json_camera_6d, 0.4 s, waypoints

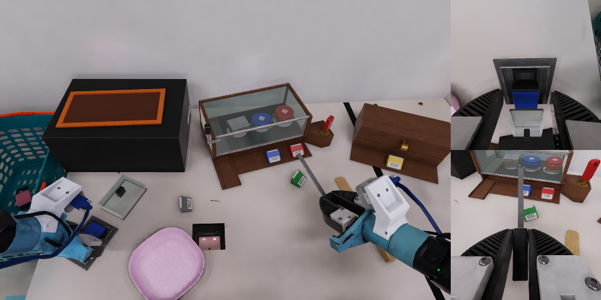R 216 105 602, -45 -26 86, 86 -40 32, 18. L -287 178 603, 20 30 93, -89 -35 30, 61. Camera 752, 0 -63 -77
{"right": {"position": [0.216, 0.105, 0.602], "rotation": [-0.258, -0.878, -0.404, 0.857, -0.400, 0.323], "gripper": 0.018}, "left": {"position": [-0.287, 0.178, 0.603], "rotation": [-0.419, 0.887, -0.192, -0.886, -0.353, 0.300], "gripper": 0.061}}

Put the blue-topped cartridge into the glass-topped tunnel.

{"right": {"position": [0.216, 0.104, 0.602], "rotation": [-0.258, -0.877, -0.405, 0.857, -0.401, 0.323], "gripper": 0.000}, "left": {"position": [-0.288, 0.179, 0.607], "rotation": [-0.429, 0.882, -0.195, -0.883, -0.364, 0.297], "gripper": 0.062}}
